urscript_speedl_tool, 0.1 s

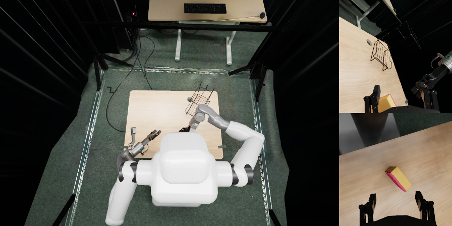R 95 1152 244, -31 89 -33, -93 -20 31, 72. L -100 1117 269, 71 17 69, 46 -85 -26, 72. Camera 1345, -1 94 34, 100 1 0

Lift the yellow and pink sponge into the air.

speedl(in_tool([-0.005, 0.038, 0.056, 0.44, 0.04, -0.57]), a=5) # right
rq_move(0) # right
speedl(in_tool([-0.013, 0.041, 0.037, -0.44, 0.06, -0.52]), a=5) # left
rq_move(0) # left
